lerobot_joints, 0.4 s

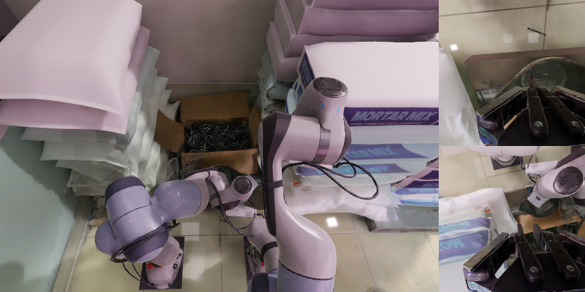R joints -16 -54 6 -113 6 66 1, 203 -242 721, 9 -1 -100, 17 99 0, 24. L joints -29 -10 -33 -155 9 154 -66, 227 -119 252, 19 -3 -98, 7 100 -2, 2. Camera -176 0 1379, 54 -3 -84, -2 -100 2
{"right_j1.pos": -15.6, "right_j2.pos": -54.1, "right_j3.pos": 6.3, "right_j4.pos": -113.4, "right_j5.pos": 5.6, "right_j6.pos": 65.8, "right_j7.pos": 0.9, "right_grip.pos": 27, "left_j1.pos": -29.2, "left_j2.pos": -9.5, "left_j3.pos": -32.5, "left_j4.pos": -155.2, "left_j5.pos": 9.4, "left_j6.pos": 154.1, "left_j7.pos": -66.1, "left_grip.pos": 3}

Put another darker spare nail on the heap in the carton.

{"right_j1.pos": -15.6, "right_j2.pos": -54.1, "right_j3.pos": 6.3, "right_j4.pos": -113.4, "right_j5.pos": 5.6, "right_j6.pos": 65.8, "right_j7.pos": 0.9, "right_grip.pos": 28, "left_j1.pos": -25.0, "left_j2.pos": -5.6, "left_j3.pos": -27.7, "left_j4.pos": -148.2, "left_j5.pos": 12.3, "left_j6.pos": 150.3, "left_j7.pos": -59.7, "left_grip.pos": 0}
